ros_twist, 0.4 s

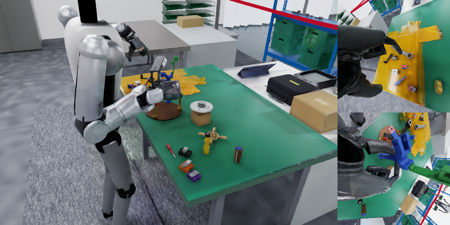R 344 -133 247, 34 87 -35, 93 -36 1, 16, tips 64 135 59, 40 128 141, 26 99 68, 2 107 71, -20 113 68. L 378 342 195, -22 -21 -95, -92 36 13, 96, tips 66 -97 113, 1 -168 154, -8 -97 68, -29 -99 69, -49 -97 67. Camera -161 -1176 768, 38 77 -51, 90 -44 0

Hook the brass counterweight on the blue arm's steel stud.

right_twist: {linear: {x: 0.003, y: 0.054, z: -0.010}, angular: {x: 0.00, y: 0.00, z: -0.04}}
right_gripper: {position: 0.000}
right_thumb: {thumb_x: 0.000, thumb_y: 0.000, thumb_z: 0.000}
right_index: {index_x: 0.000, index_y: 0.000, index_z: 0.000}
right_middle: {middle_x: 0.000, middle_y: 0.000, middle_z: 0.000}
right_ring: {ring_x: 0.000, ring_y: 0.000, ring_z: 0.000}
right_little: {little_x: 0.000, little_y: 0.000, little_z: 0.000}
left_twist: {linear: {x: 0.000, y: 0.000, z: 0.000}, angular: {x: 0.00, y: 0.00, z: 0.00}}
left_gripper: {position: 0.096}
left_thumb: {thumb_x: 0.000, thumb_y: 0.000, thumb_z: 0.000}
left_index: {index_x: 0.000, index_y: 0.000, index_z: 0.000}
left_middle: {middle_x: 0.000, middle_y: 0.000, middle_z: 0.000}
left_ring: {ring_x: 0.000, ring_y: 0.000, ring_z: 0.000}
left_little: {little_x: 0.000, little_y: 0.000, little_z: 0.000}
